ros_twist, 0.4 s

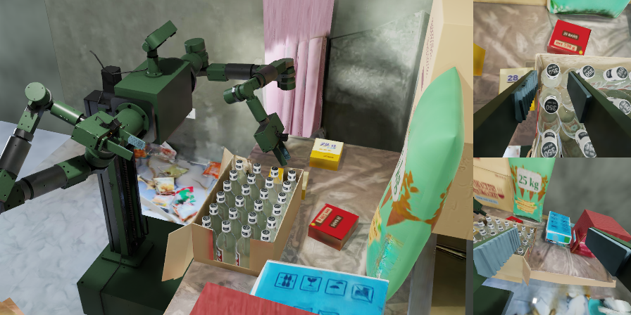R 180 -466 482, 93 3 -37, 13 -96 25, 86. L 488 7 216, 52 -3 -85, 3 -100 5, 38. Camera 872 -1534 1303, -28 77 -56, 94 34 0

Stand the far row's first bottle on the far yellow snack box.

right_twist: {linear: {x: 0.000, y: 0.000, z: 0.000}, angular: {x: 0.00, y: 0.00, z: 0.00}}
right_gripper: {position: 0.086}
left_twist: {linear: {x: -0.013, y: -0.006, z: -0.005}, angular: {x: 0.08, y: -0.01, z: 0.01}}
left_gripper: {position: 0.037}
